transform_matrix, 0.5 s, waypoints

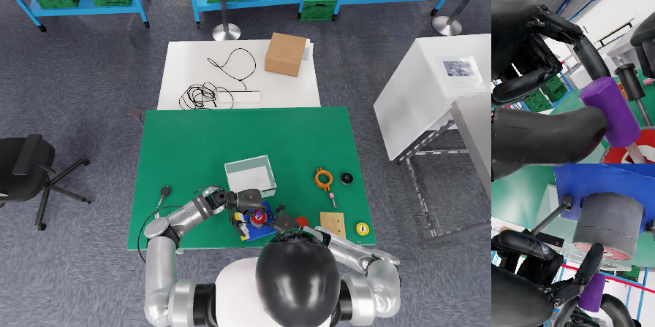R 260 -48 122, 29 45 -84, 49 69 54, 75, tips 36 108 137, 47 163 149, 30 99 79, 7 105 80, -18 110 73. L 313 9 193, 6 -30 -95, -20 93 -31, 21, tips 74 -130 89, 90 -128 135, 48 -91 76, 27 -99 79, 11 -103 74. Camera 51 53 1287, 42 0 -91, -4 -100 -2
right matrix: -0.823 0.489 0.289 0.260 0.568 0.687 0.453 -0.048 0.023 0.537 -0.843 0.122; gripper: 0.075; thumb: 0.036 0.108 0.137; index: 0.047 0.163 0.149; middle: 0.030 0.099 0.079; ring: 0.007 0.105 0.080; little: -0.018 0.110 0.073
left matrix: -0.978 -0.200 0.056 0.313 -0.207 0.930 -0.302 0.009 0.008 -0.307 -0.952 0.193; gripper: 0.021; thumb: 0.074 -0.130 0.089; index: 0.090 -0.128 0.135; middle: 0.048 -0.091 0.076; ring: 0.027 -0.099 0.079; little: 0.011 -0.103 0.074

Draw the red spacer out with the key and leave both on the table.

right matrix: -0.823 0.491 0.285 0.260 0.567 0.691 0.448 -0.048 0.023 0.530 -0.848 0.122; gripper: 0.080; thumb: 0.036 0.109 0.137
left matrix: -0.971 -0.230 0.065 0.314 -0.239 0.923 -0.300 0.008 0.009 -0.307 -0.952 0.201; gripper: 0.000; thumb: 0.075 -0.130 0.090
